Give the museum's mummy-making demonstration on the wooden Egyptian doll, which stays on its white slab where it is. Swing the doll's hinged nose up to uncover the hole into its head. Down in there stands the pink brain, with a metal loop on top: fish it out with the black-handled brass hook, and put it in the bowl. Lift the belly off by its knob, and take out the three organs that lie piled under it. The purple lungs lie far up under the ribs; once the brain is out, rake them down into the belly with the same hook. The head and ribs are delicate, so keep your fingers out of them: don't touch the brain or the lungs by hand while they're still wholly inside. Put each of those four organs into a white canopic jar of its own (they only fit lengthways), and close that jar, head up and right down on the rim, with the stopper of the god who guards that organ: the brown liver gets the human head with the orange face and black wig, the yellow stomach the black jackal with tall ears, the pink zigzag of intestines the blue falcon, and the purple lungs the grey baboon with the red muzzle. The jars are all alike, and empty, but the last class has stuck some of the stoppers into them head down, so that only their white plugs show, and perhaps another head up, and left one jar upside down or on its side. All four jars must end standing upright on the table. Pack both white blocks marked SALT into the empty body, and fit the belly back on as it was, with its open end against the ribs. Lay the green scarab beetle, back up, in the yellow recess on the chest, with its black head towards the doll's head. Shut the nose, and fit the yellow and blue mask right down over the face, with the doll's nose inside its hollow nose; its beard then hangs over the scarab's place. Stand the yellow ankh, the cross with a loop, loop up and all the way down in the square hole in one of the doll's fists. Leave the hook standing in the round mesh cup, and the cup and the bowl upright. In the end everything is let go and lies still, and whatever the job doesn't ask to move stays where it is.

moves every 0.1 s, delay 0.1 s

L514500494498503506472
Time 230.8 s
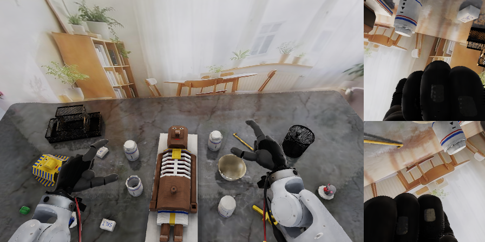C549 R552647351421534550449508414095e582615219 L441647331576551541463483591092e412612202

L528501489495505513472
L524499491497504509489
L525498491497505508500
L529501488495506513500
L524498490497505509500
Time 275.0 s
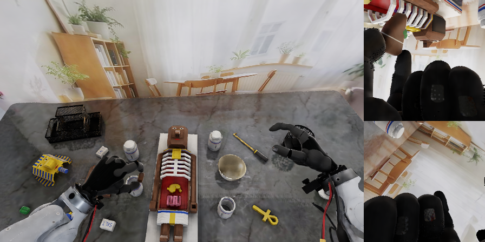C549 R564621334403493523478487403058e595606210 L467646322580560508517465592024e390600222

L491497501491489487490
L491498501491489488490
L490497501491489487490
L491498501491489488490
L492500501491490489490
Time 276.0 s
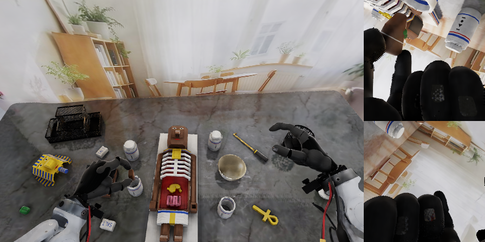C549 R564621334403493523478487403058e595606210 L460647324591535522481487597024e394603214

L501506499
L501503499
hold
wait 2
L501506501497499500490
L500511503494498501490
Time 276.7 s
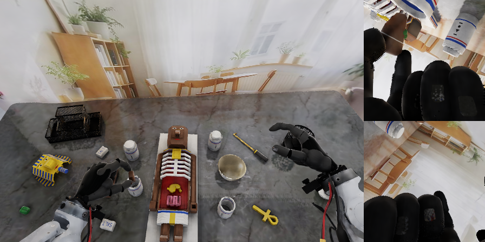C549 R564621334403493523478487403058e595606210 L459649324591534523480489597024e395604214

L500513502496499501490
L500511501
L500510500
L500506500
L500505500
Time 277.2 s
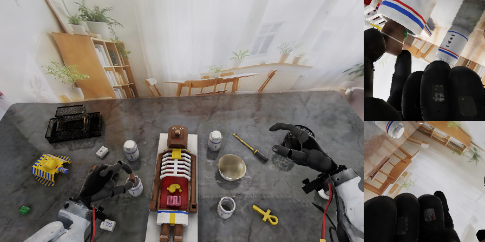C549 R564621334403493523478487403058e595606210 L459654325591536522479493597024e397605215

L501506500
L501507499
L501508499
L500505500
hold
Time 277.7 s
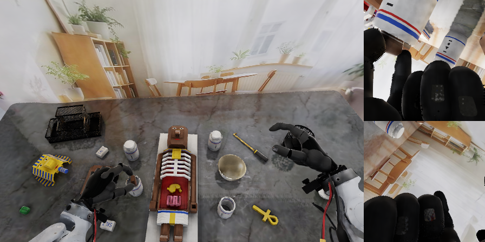C549 R564621334403493523478487403058e595606210 L459657325591536522479493597024e398607215

hold
hold
hold
L500501499499500500520
L500501499499500500520
L500500500500500500513
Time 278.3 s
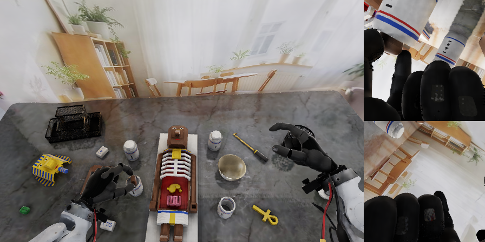C549 R564621334403493523478487403058e595606210 L459657325591536522479493597025e398607216

hold
hold
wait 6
L500490500
L500479500
L503477500501502503470
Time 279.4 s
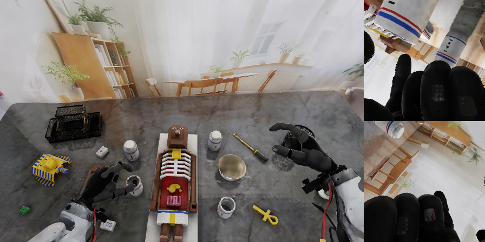C549 R564621334403493523478487403058e595606210 L459655325591536522479493597037e397606215

L506481499501504505470
L511490498502507510491
L515496498504509514505
L517499499504510515500
L518500499503511515500
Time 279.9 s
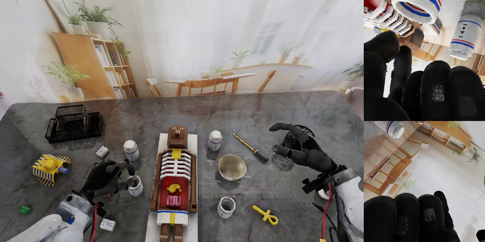C549 R564621334403493523478487403058e595606210 L464650324585550514491487599005e393602217

L518500499504511515500
L518500499504511516500
L518500498504511516500
L519499499504511515500
L519499499504511515500
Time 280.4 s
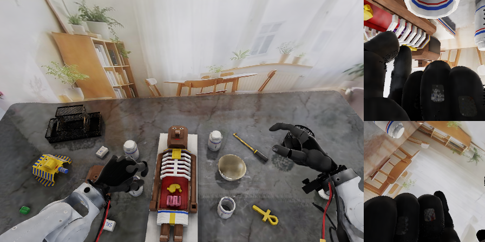C549 R564621334403493523478487403058e595606210 L473651323569572503516482597006e391601224

L519499499504511515500
L519499499504511515500
L519499498504511515500
L520498498504511515500
L520498498504511515500
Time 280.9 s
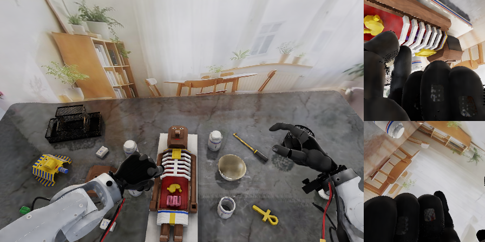C549 R564621334403493523478487403058e595606210 L481652322545589497539483591006e392601232

L521499499504511515500
L521499499504511515500
L519498499504510514500
L516498499503509512500
L514498498502507509500
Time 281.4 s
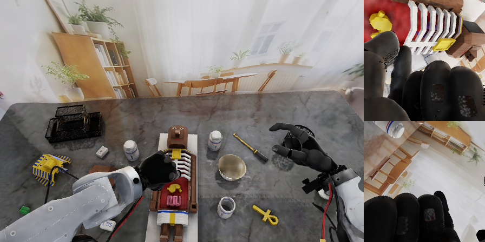C549 R564621334403493523478487403058e595606210 L490653321518598497559492581006e396603241

L509498499502504505500
L507499499502503504500
L507500499501504506500
L509500499501505506500
L509499500502505506500
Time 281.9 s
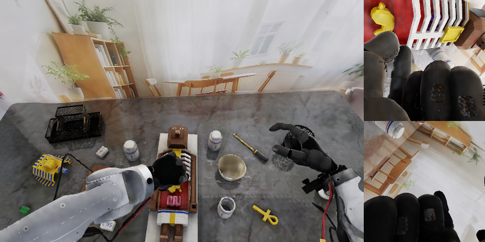C549 R564621334403493523478487403058e595606210 L493653321508600498565496576006e399604245

L507501500502504506500
L505500500501502503500
hold
hold
hold
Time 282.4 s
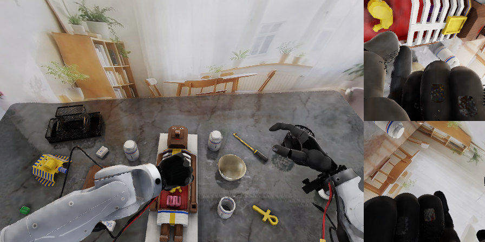C549 R564621334403493523478487403058e595606210 L496653321501600501569499572006e402605248

L499511500
L500519500
L500522499499501501500
L500513498
L500510499
L500510500
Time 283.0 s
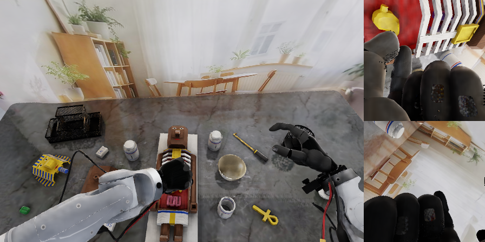C549 R564621334403493523478487403058e595606210 L496660321500600500570500572006e403606248

L500512499
L500510499
L500507499
L500507499
L500508499
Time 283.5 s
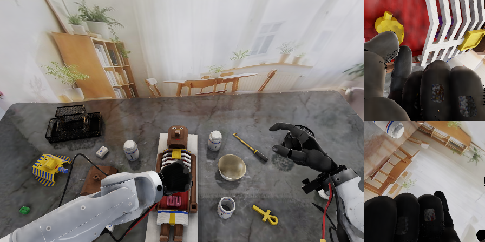C549 R564621334403493523478487403058e595606210 L496663321500600500570500571006e404606248

L500509498
L500506499
L501503499
hold
hold
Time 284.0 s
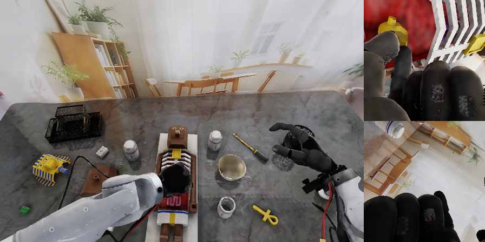C549 R564621334403493523478487403058e595606210 L496666321500600500570500572006e405607248

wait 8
L499501499500507500500
L497501498500514500500
L494500499500517501500
L493500501501516501500
L493501502501516501500
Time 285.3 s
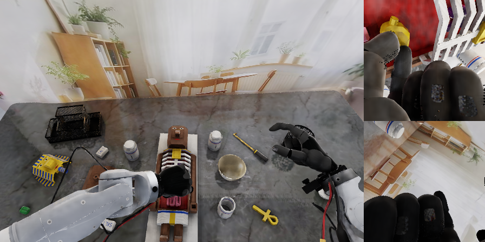C549 R564621334403493523478487403058e595606210 L497666320501600500583499556006e403604251

L493501502500516501500
L492501503500516502500
L492501503501516502500
L492501503501516502500
L492502503500516501500
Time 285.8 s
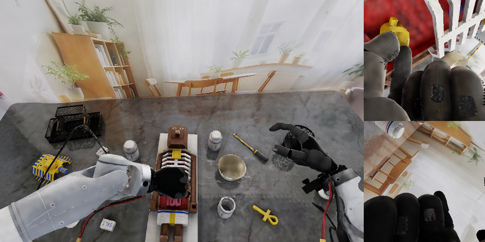C549 R564621334403493523478487403058e595606210 L495666319501600500596499528006e402599258

L493502504500516501500
L492501504501516502500
L493501505501509502500
L495501505
L497501503
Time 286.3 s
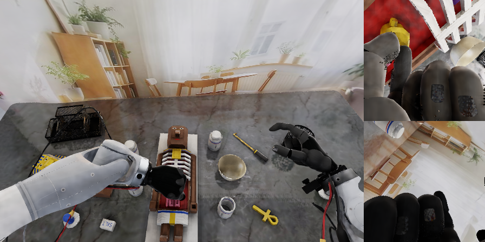C549 R564621334403493523478487403058e595606210 L493666319501600500600499505006e404595266

L497501502
L500500500500500500500
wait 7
L500494500
L500489500
L500485501500498499534
L501484502500497499534
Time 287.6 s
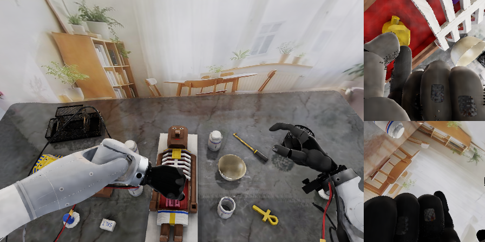C549 R564621334403493523478487403058e595606210 L493665318500600499600500505006e404594265

L501488502498492499517
L502491502497488498500
L502494501496486497500
L502495501496485497500
L502495501496484498500
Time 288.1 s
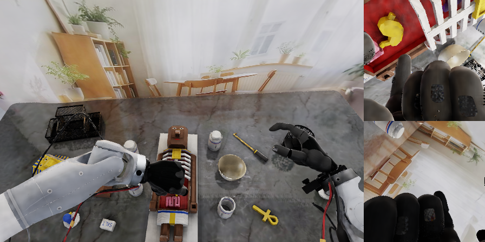C549 R564621334403493523478487403058e595606210 L493661320503600494597499524038e401597260

L502495501496484498500
L502494501496484497500
L501495501496484497500
L501495501496484498500
L502495501496484498500
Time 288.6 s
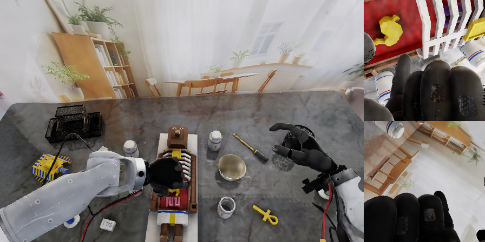C549 R564621334403493523478487403058e595606210 L493660320507599489587499549038e400601253

L502495500498491498500
L503496499e498498500
L502496501
L501496501
L502496501
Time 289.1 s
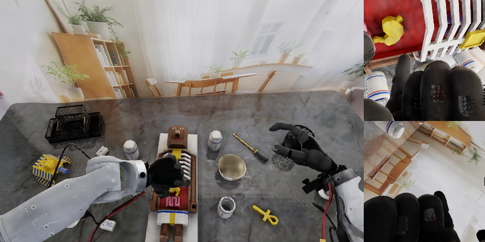C549 R564621334403493523478487403058e595606210 L493660320510599486579500561038e400602250

L502496501
L502496501
L502496501
L502496501
L501497501
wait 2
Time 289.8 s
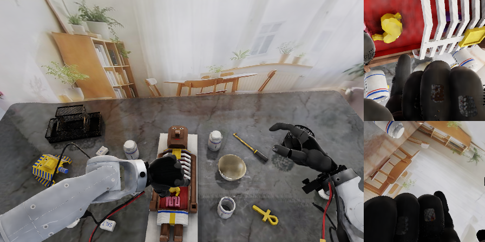C549 R564621334403493523478487403058e595606210 L493659320511598486579500561038e400602251

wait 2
L501505502495500496500
L501511503489500492500
L498510504492500495500
L497509505496499498500
L499508503497500498500
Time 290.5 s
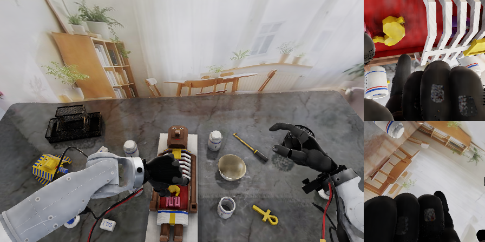C549 R564621334403493523478487403058e595606210 L493662321518596477580500561038e401602252

L498510503497500498500
L498508502
L499508501
L499509501
L498509501
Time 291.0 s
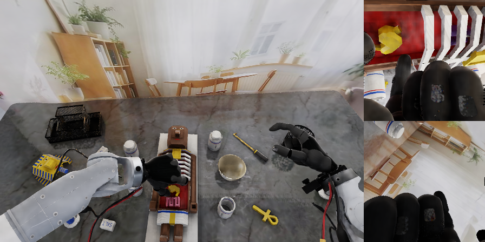C549 R564621334403493523478487403058e595606210 L493665322521594474579499561038e403603253

L498506500
L500503500
L500502499
L500502499
L500502499
L500502499
L500502499
L500502499
L500502499
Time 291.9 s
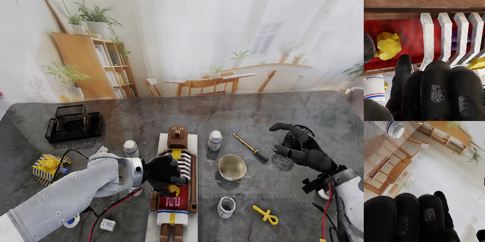C549 R564621334403493523478487403058e595606210 L492666323521594474579499561038e404603253

hold
hold
hold
L500501499500500500467
L500501499500500500467
L499500500500500500485
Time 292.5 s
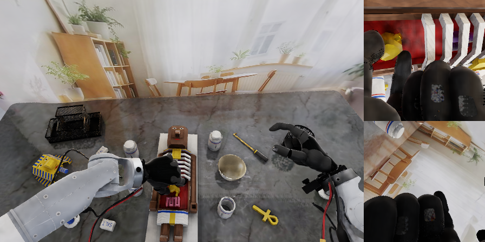C549 R564621334403493523478487403058e595606210 L493667323520594474580499561025e404603253

L499500500500500500485
L500500500500500500485
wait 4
L499493500
L500485500
L500479501
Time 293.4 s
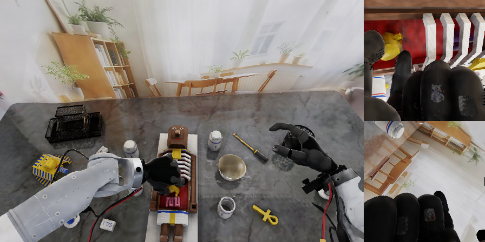C549 R564621334403493523478487403059e595606210 L492666322520594474580500561025e403603253

L501478501
L500486502
L501494502
L500498501
L500498501
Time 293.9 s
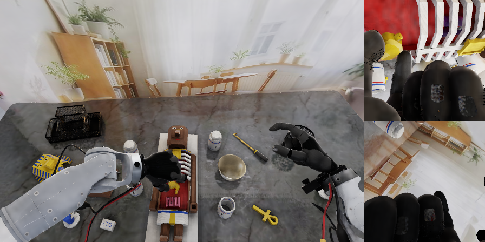C549 R564621334403493523478487403059e595606210 L493660322520594474580500560025e402602253

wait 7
L500499500
L500497500
L500496500
L501496500
L505495498504504501490
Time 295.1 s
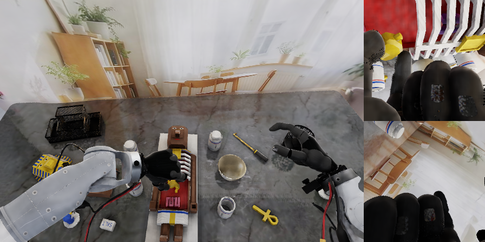C549 R564621334403493523478487403059e595606210 L493658323520594474580500561025e401601253

L509495497508507502490
L515495495511509502490
L518495493513511503490
L520494492513512503490
L520493492513512502490
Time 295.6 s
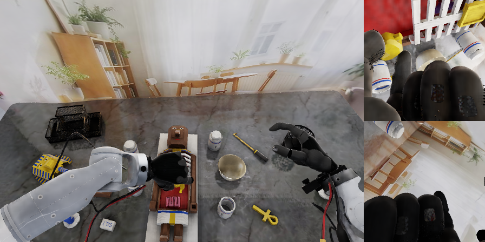C549 R564621334403493523478487403059e595606210 L498656321513599489587494548025e402601255

L520494493514512503490
L521494493514513503490
L521494492514513503490
L520494493514512503490
L520495492513512503490
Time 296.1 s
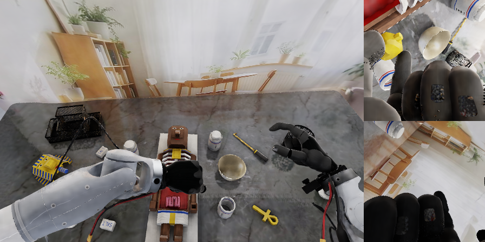C549 R564621334403493523478487403059e595606210 L507653319506599513596491526025e404600259

L520494492513512503490
L520494492514513503490
L520494492514513503490
L520495492513512503490
L520494492513512503490
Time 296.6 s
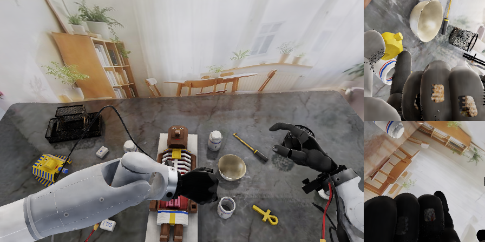C549 R564621334403493523478487403059e595606210 L515650316505594534600493505025e406598263

L520494492514513503490
L520494492514513503490
L519495492514513503490
L520495492514513503490
L519495492513512503490
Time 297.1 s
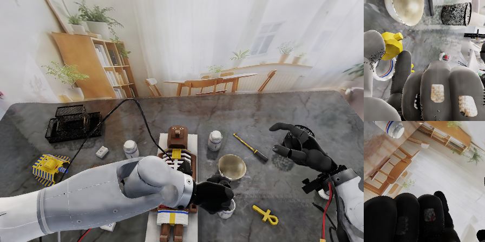C549 R564621334403493523478487403059e595606210 L524648314509583555599500483025e410596269

L519495491513512503490
L512497494508508502490
L511499494507507502490
L511500495509507502490
L510501494507507502490
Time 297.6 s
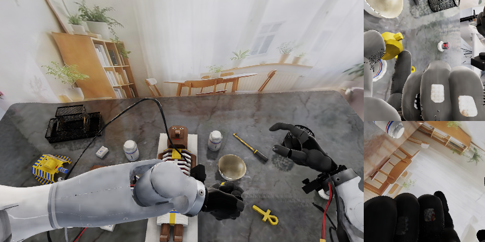C549 R564621334403493523478487403059e595606210 L532645311516570569594511467025e414594274

L505505495503504501490
L502507497502502501490
L501509497
L502510496501502500490
L501510496
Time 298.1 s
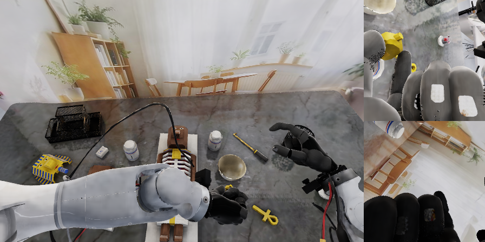C549 R564621334403493523478487403059e595606210 L534647310519566573592514463025e416593275

L500509496
L501505497
L501503498
L500502499
L500502499
L500502499
L500502499
L500502499
L500502498
L501502498
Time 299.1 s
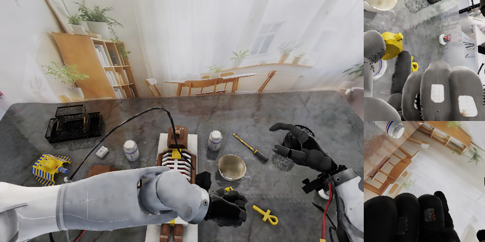C549 R564621334403493523478487403059e595606210 L534649309520566573591515462025e416594275

L501501499
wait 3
L500504498
L501509496498499500490
L500512496
L500510497
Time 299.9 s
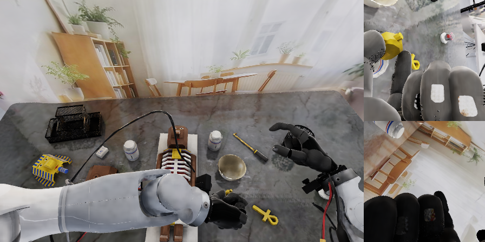C549 R564621334403493523478487403059e595606210 L534651308520567572591514462025e417595274

L499508498
L499508498
L499508498
L499508498
L500506499
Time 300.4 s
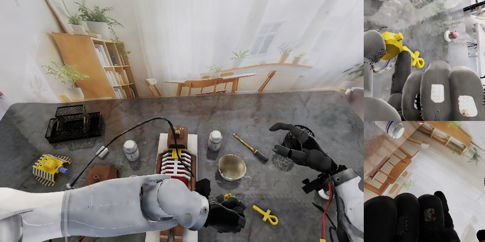C549 R564621334403493523478487403059e595606210 L534655307519567571591514462025e417596273

L500503500
hold
hold
hold
L500500500500500500518
L500500500500500500518
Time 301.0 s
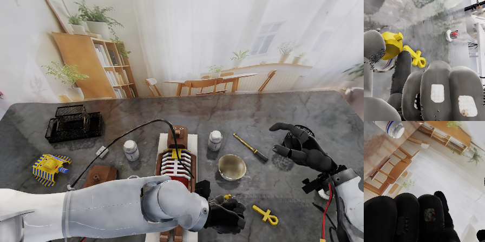C549 R564621334403493523478487403059e595606210 L534657307519567571592514462025e418597273

L500500500500500500513
hold
hold
hold
hold
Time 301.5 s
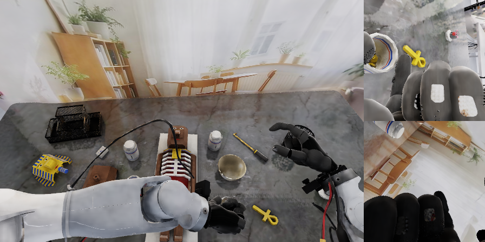C549 R564621334403493523478487403059e595606211 L534656307519567571592514462037e418596273

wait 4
R497503503500499497500 L500496501
R496505505500499494500 L500493501
R496504506500499494500 L501491502
R496503506500499495500 L501490503
R496503506500499494500 L501490503
